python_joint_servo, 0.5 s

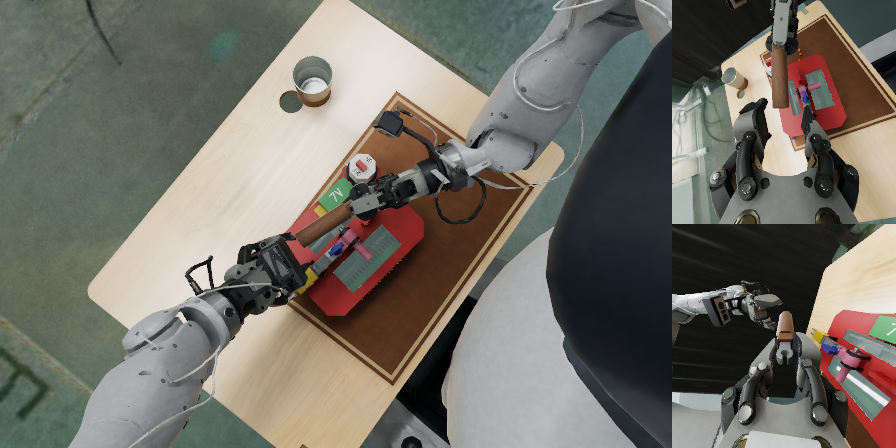R joints -19 -48 -51 -93 19 -43 -49, 309 -60 231, 52 85 -7, 25 -23 -94, 20. L joints -10 -65 64 -84 47 -5 44, 341 58 242, -12 -84 -53, -90 31 -30, 42. Camera 224 105 1109, 10 -14 -98, -80 -60 0
right.servo_j([-0.335, -0.837, -0.896, -1.627, 0.338, -0.751, -0.853])
right.gripper.move(0.020)
left.servo_j([-0.182, -1.141, 1.125, -1.469, 0.815, -0.079, 0.772])
left.gripper.move(0.042)

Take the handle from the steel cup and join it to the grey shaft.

right.servo_j([-0.390, -0.827, -0.838, -1.609, 0.309, -0.764, -0.834])
right.gripper.move(0.000)
